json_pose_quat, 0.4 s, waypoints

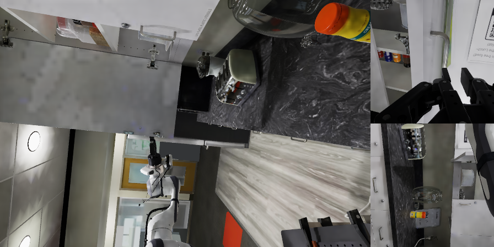R 652 384 572, 64 -74 21, 76 65 -2, 22. Camera 133 -606 569, 53 83 -15, 1 -19 -98
{"arm": {"position": [0.652, 0.384, 0.572], "rotation": [0.704, 0.254, 0.576, -0.329], "gripper": 0.022}}

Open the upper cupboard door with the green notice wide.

{"arm": {"position": [0.633, 0.393, 0.570], "rotation": [0.719, 0.232, 0.586, -0.291], "gripper": 0.021}}
